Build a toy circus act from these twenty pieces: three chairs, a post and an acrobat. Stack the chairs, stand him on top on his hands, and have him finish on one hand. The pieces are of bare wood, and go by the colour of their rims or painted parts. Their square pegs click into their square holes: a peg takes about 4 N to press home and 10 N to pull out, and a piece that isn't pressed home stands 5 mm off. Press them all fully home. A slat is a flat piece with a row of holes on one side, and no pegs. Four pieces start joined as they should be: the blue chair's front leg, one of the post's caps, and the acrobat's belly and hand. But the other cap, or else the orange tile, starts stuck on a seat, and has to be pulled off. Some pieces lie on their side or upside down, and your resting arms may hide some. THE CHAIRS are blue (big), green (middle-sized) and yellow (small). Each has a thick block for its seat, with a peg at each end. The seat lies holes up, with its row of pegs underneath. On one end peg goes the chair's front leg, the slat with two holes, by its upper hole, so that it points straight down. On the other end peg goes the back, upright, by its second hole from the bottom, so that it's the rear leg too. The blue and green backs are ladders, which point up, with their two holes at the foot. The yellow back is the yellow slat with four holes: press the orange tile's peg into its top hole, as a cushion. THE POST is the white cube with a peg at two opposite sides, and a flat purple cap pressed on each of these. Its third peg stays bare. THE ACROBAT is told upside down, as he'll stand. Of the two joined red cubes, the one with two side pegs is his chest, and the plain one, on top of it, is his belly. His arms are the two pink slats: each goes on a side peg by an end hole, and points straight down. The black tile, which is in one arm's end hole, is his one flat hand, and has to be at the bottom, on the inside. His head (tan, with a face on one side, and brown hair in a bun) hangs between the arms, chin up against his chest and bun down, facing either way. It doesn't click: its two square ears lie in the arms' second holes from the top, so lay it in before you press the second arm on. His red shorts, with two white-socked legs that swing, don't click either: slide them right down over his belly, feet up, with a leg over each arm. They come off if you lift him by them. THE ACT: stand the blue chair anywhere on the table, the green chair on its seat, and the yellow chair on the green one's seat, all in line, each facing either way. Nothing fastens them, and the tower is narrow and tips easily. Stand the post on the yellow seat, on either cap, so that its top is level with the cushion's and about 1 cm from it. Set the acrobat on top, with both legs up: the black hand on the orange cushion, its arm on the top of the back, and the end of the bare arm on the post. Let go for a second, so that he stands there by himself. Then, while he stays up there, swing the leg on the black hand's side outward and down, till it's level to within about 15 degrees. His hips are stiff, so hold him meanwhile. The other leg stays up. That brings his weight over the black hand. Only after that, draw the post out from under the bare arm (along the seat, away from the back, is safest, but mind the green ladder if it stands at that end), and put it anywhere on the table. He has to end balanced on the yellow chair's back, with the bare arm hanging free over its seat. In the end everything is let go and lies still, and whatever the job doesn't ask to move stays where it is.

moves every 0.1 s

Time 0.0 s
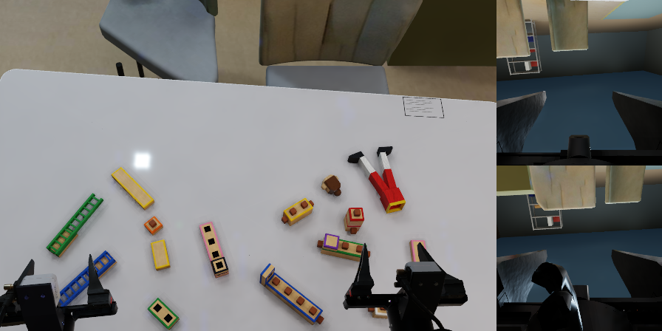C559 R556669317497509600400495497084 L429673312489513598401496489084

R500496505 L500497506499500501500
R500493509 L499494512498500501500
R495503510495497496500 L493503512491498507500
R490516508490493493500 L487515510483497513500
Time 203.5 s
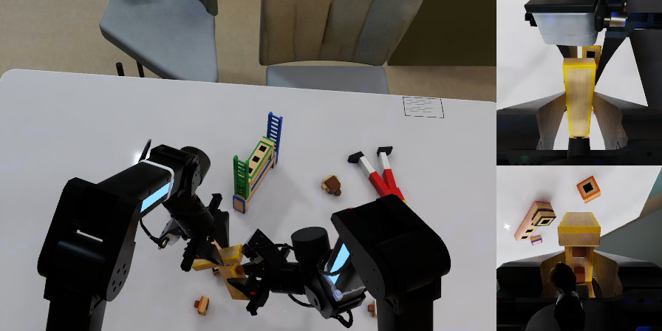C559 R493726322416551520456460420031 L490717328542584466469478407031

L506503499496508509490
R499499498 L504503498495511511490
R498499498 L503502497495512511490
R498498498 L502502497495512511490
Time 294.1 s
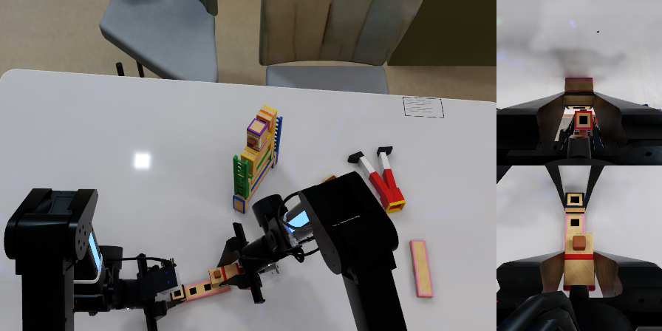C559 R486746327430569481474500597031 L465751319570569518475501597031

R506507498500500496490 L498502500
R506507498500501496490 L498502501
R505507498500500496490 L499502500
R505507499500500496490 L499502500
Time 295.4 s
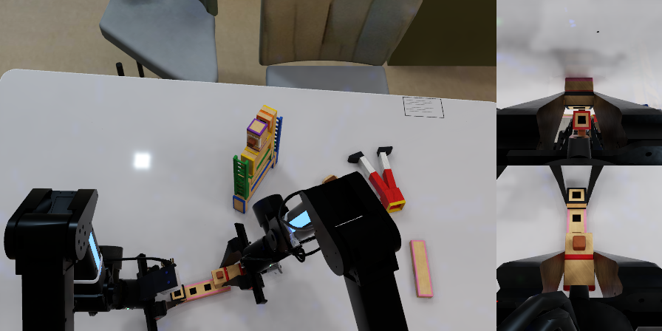C559 R487746326433572481474501597031 L465751319570569518475501597031

R493487503500500505490 L498502500
R492486502500500506490 L498502500
R492486502500499506490 L498502500
R490486503500499507490 L498502500
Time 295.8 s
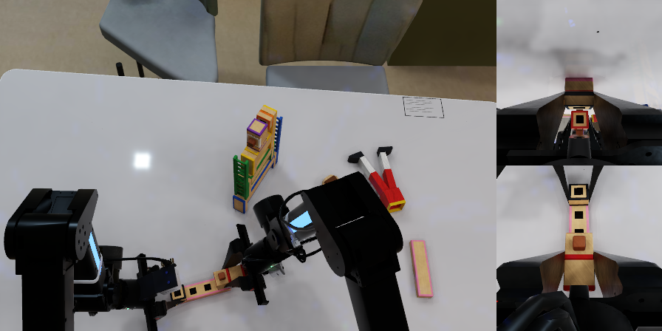C559 R488746326435574481475502597031 L465751319570569518475501597031

R489486504501499508490 L498502500
R489486504501499509490 L499502500
R489486504501499509490 L498502500
R489486504501499509490 L498502500
R489487503501499508490 L498502500
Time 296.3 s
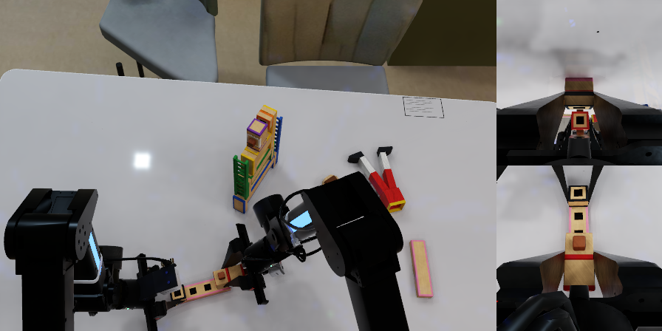C559 R488745326434572481475502597031 L465751319570569518475501597031

R491488502501499507490 L498502500
R494492501500499505490 L498502500
R496496500 L499502500
R498498499 L498502500
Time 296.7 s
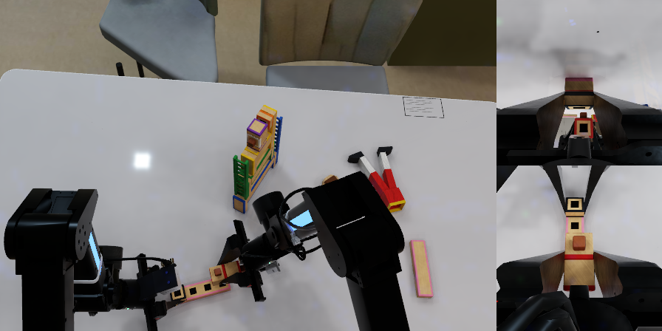C559 R486743327430569481474500597031 L465751319570569518475501597031

L498502500
L499502500
L498502500
L498502500
R500498499503500497490 L498502500
R501495498506500495490 L498502501
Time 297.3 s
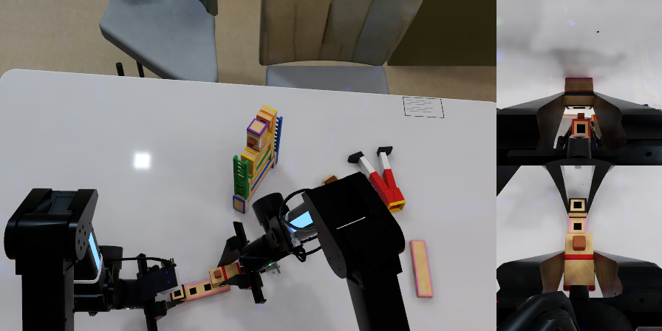C559 R486742325431570481473500596031 L465751319570569518475501597031

R502488498515500489490 L499502500
R504483499522500484490 L498502500
R503494502520501486490 L498502500
R504509504516503490490 L499502500
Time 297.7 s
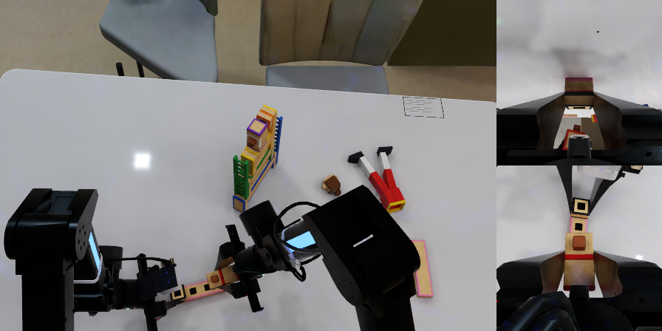C559 R486738323442581497470482594031 L465751319570569518475501597031

R506517504509503494490 L499502500
R503515506505502497490 L498502500
R501509505502502499490 L498502500
R502504504 L499502500
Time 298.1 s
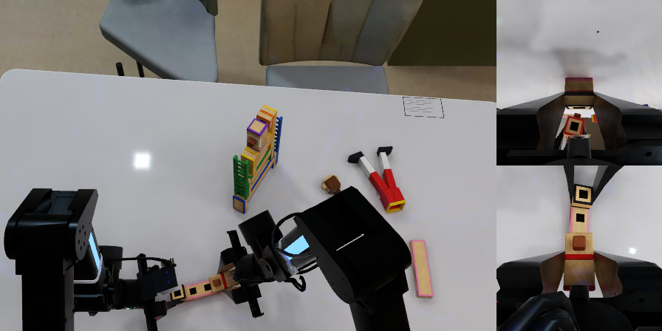C559 R487742323444583502471478593031 L465751319570569518475501597031

R502502504 L498502500
R502502503 L498502500
R502502503 L498502500
R502502503 L499502500
R502502502 L498502500
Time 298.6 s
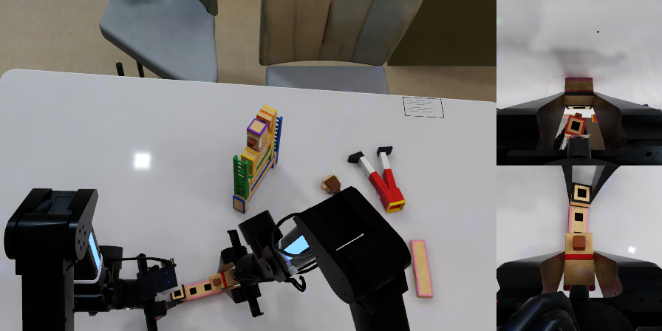C559 R487742324444583503472478593031 L465751319570569518475501597031

R501501502 L498502500
L498502500
L499502500
L499502500
L498502500
L498502500
R501504501 L498502500
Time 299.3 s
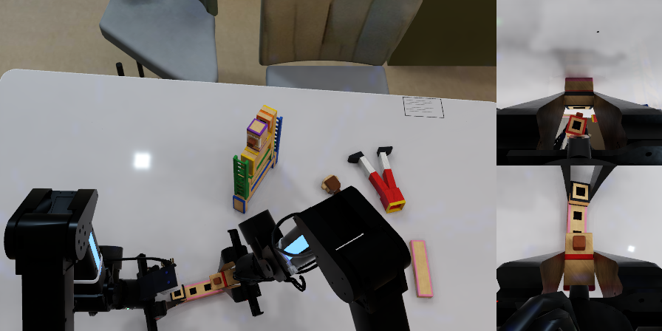C559 R487743324445583504472477593031 L465751319570569518475501597031

R501508503498500500490 L498502500
R502511503 L498502500
R504511500499500499490 L498502501
R501510493499499499490 L499502500
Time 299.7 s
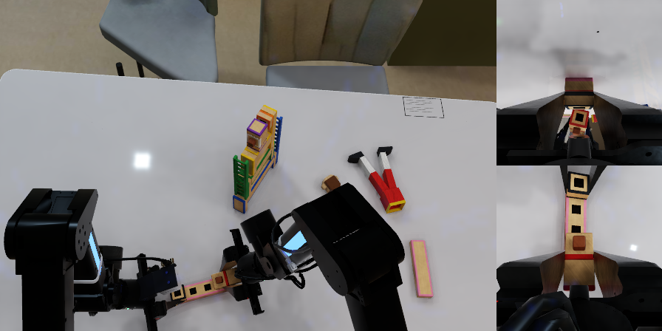C559 R488746326445583503473479594031 L465751319570569518475501597031

R499510489498499499490 L498502500
R499510489 L498502500
R498510488498499498490 L498502500
R499510489492499501490 L499502500
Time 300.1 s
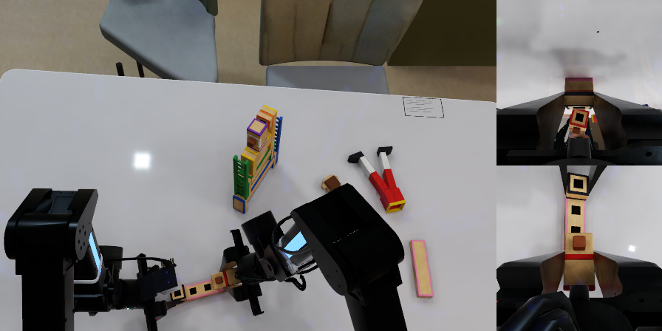C559 R487746326443582503474479594031 L465751319570569518475501597031

R500510491486498505490 L498502500
R502511492483498507490 L498502500
R503511492483499506490 L498502500
R503511492485499504490 L499502500
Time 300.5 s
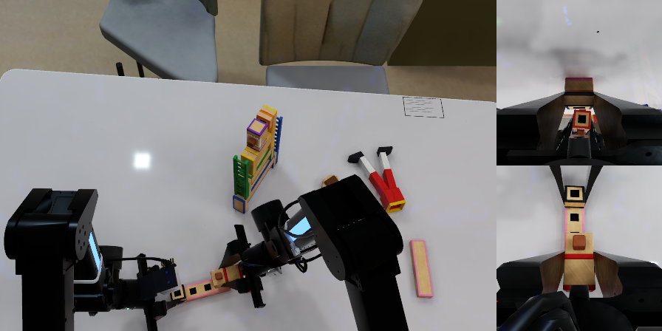C559 R487746326433573487476495597031 L465751319570569518475501597031

R504512493486498503490 L499502500
R505513494492498500490 L498502500
R506513494497499497490 L498502500
R508519493499499493490 L498502500
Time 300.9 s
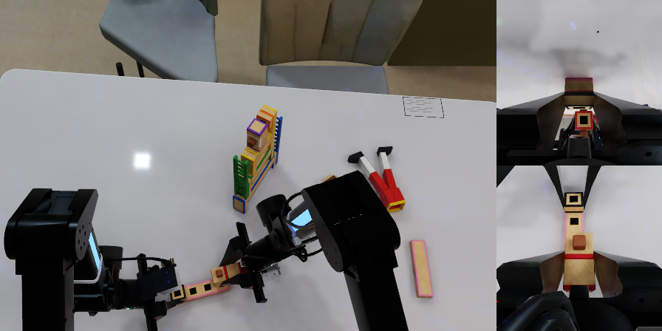C559 R486746327428567481476502597031 L465751319570569518475501597031

R510525491499499491490 L499502500
R510525492500501487490 L499502500
R510524492502503483490 L498502500
R511524491504503486490 L498502500
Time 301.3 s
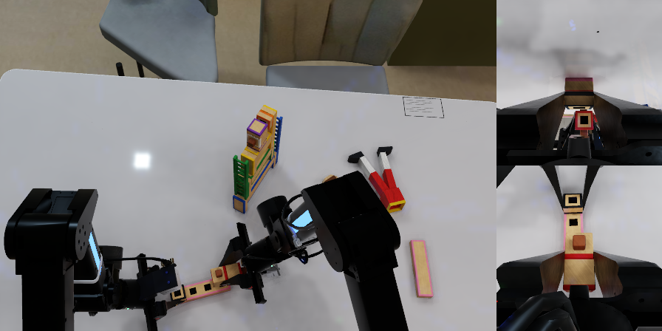C559 R486746327427566483477501597031 L465751319570569518475501597031

R511524492505503491490 L499502500
R512524493500497494490 L498502500
R514524495495493493490 L498502500
R514524494494493487490 L499502500
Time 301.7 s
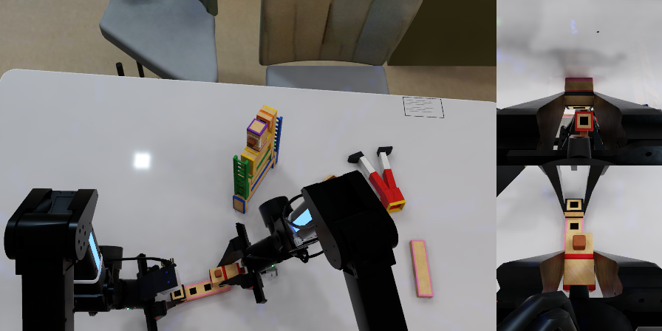C559 R485746327423560478473501596031 L465751319570569518475501597031

R514525493495495481490 L499502500
R515525492499500481490 L498502500
R516525491504504484490 L498502500
R513516494504504488490 L498502500
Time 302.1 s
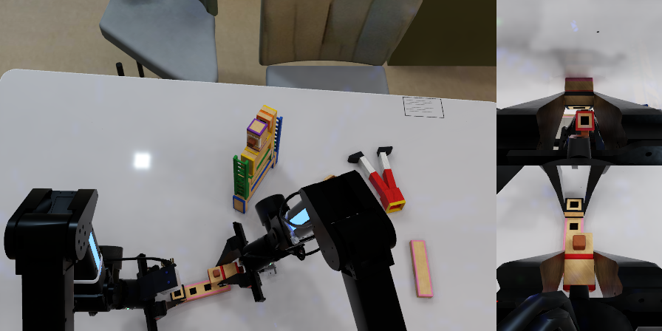C559 R485746327425563479473500596031 L465751319570569518475501597031

R509507497501502490490 L499502500
R509508496499501490490 L499502500
R510509496498501492490 L498502500
R508509497499501494490 L498502500
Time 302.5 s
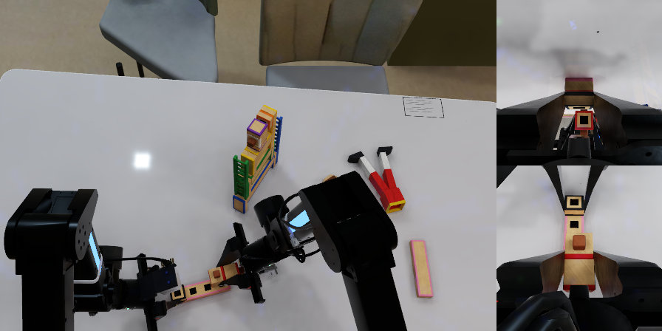C559 R485746327427566480474500597031 L465751319570569518475501597031

R508509496499501494490 L499502500
R508509497499500494490 L498502501
R508509497499500494490 L498502500
R507508497499500494490 L498502500
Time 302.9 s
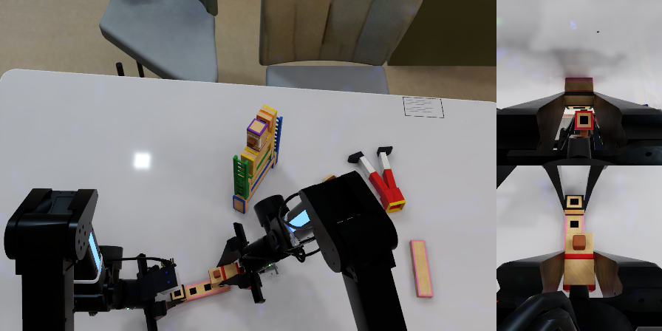C559 R485746327427566480474501597031 L465751319570569518475501597031

R507508497499500495490 L498502501
R507508497500501495490 L498502500
R506507497500500495490 L499502500
R505507498499500495490 L499502501
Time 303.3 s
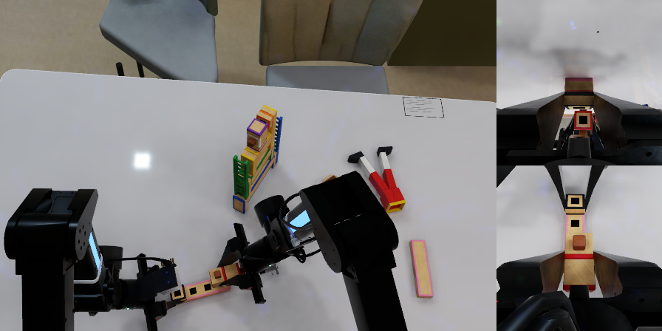C559 R486746326428566480474500597031 L465751319570569518475501597031

R505507498499500496490 L498502500
R505507498500501496490 L498502500
R505507498500501496490 L499502500
R505507498500500496490 L498502500
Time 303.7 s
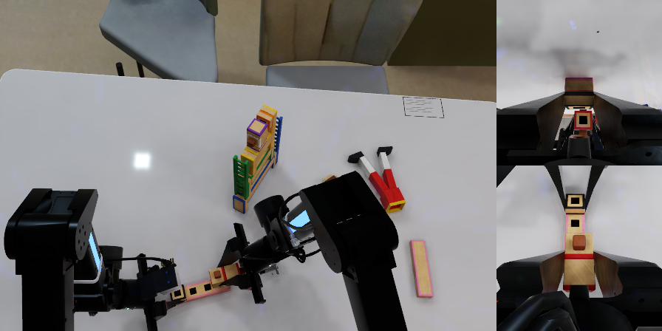C559 R486746326428567480474500597031 L465751319570569518475501597031

R505507498499500496490 L498502500
R505507498499500496490 L499502500
R505507498499500496490 L498502500
R504507498500500497490 L498502500
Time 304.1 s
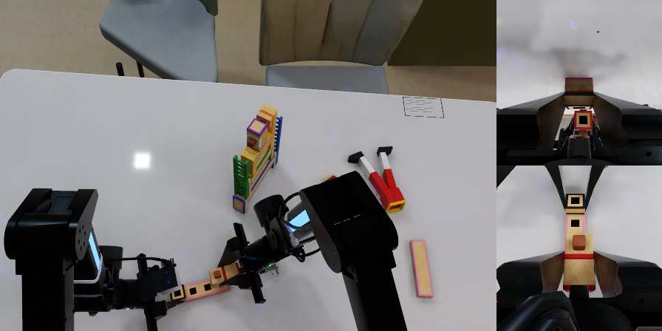C559 R486746326428567480474501596031 L465751319570569518475501597031

R504507498500501497490 L498502500
R501499500500500499490 L498502500
R498492503501500501490 L498502500
R498491502 L499502500
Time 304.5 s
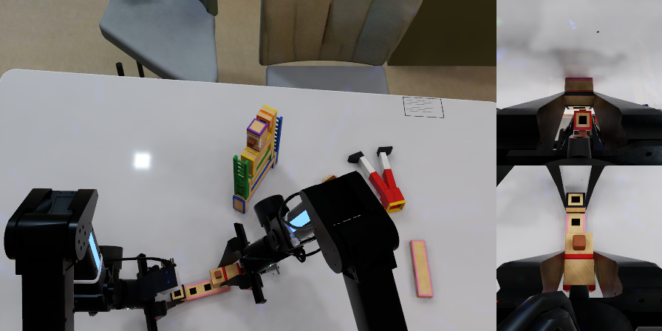C559 R486746326429568480474501596031 L465751319570569518475501597031

R497491502 L498502500
R496489503500500503490 L498502500
R495488503500500504490 L498502500
R494487503500500505490 L499502500
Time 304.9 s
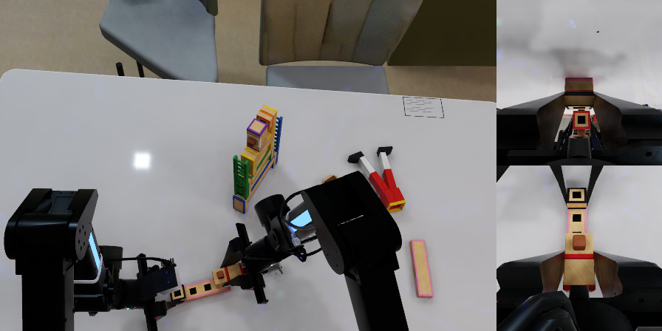C559 R488746326432571481474501597031 L465751319570569518475501597031

R492486502500500506490 L498502500
R492486502500499507490 L498502500
R490486503500499508490 L498502500
R489486504500499508490 L498502500
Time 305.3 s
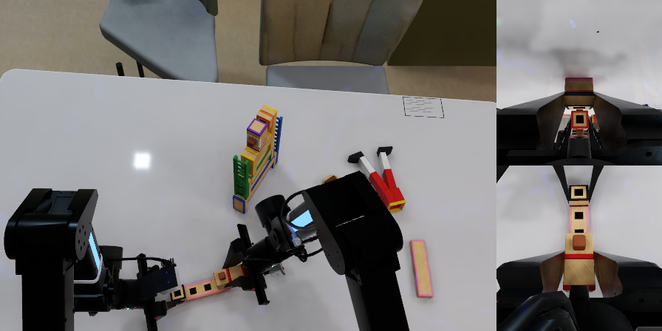C559 R488746326433572480475503597031 L465751319570569518475501597031

R489486504500499508490 L498502500
R489486504501499509490 L498502500
R489486503501499509490 L499502501
R489486503501499508490 L498502501
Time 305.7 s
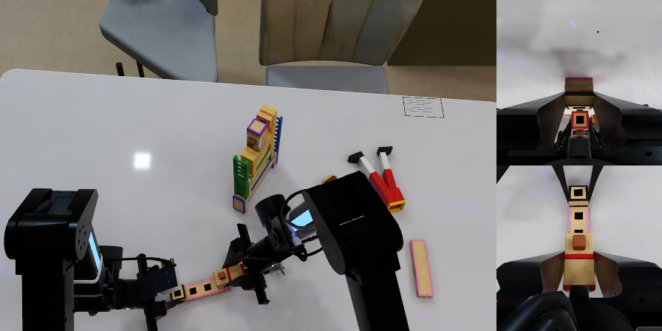C559 R488746326433572480475503597031 L465751319570569518475501597031

R490487502500499507490 L498502500
R493491501500499506490 L498502500
R496495499500500504490 L499502500
R498498499 L499502500
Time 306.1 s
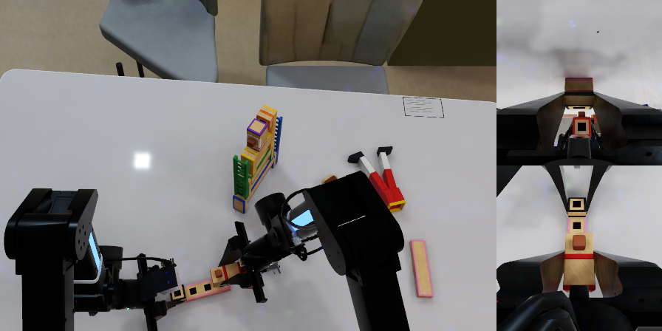C559 R486743326429567480474501597031 L465751319570569518475501597031

R499498501 L498502500
R499498501 L498502500
L499502500
L498502500
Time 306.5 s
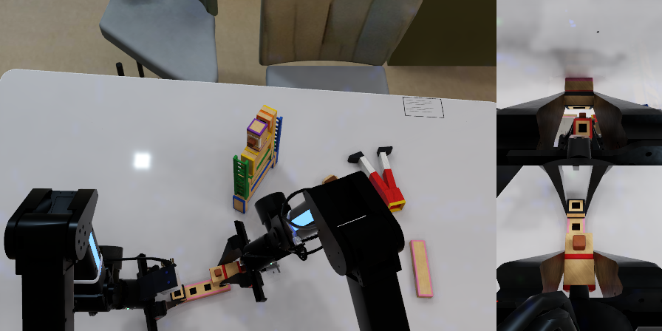C559 R486743326428567480474501597031 L465751319570569518475501597031

L498502500
L498502500
L499502500
R503498501501499496490 L498502500
R506496502503498493490 L498502500
R515493503508496483490 L498502500
R523491504512495476490 L498502500
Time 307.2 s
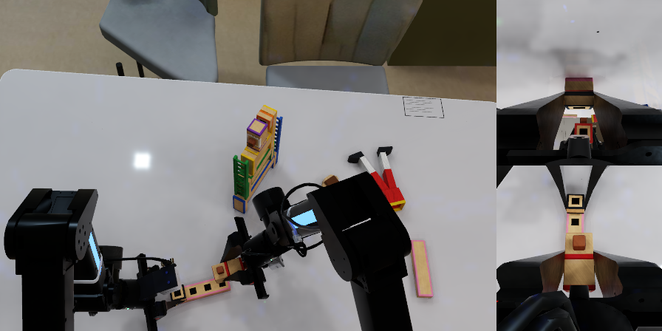C559 R489739328438576484472497596031 L465751319570569518475501597031

R527490505514493471490 L499502500
R530492505514492470490 L498502500
R532494504513492469490 L498502500
R532494505514492469490 L498502500
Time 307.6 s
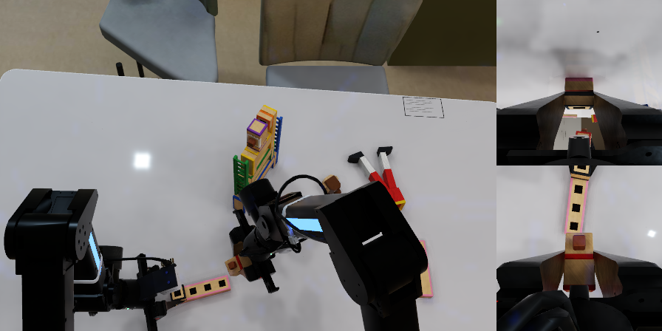C559 R498735330468595496461491591031 L465751319570569518475501597031

R533495507514491468490 L499502500
R533496508515491468490 L498502500
R534498508515491468490 L498502500
R533499508515491469490 L498502500
